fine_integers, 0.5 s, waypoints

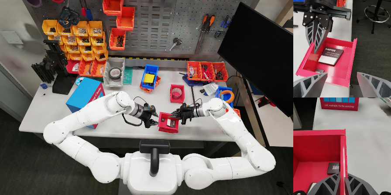R 362 -132 149, 11 81 -57, 99 -14 -1, 2. L 285 -29 231, 5 -70 -71, -100 -7 0, 37. Camera -161 41 1122, 56 0 -83, 3 -100 3
36163,-13181,14904,-17725,-15331,-9156,240,28529,-2947,23134,18342,-17037,7542,3676

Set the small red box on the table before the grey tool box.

37227,-8399,16474,-16546,-16281,-8389,0,28538,-2942,23125,18337,-17029,7525,3583
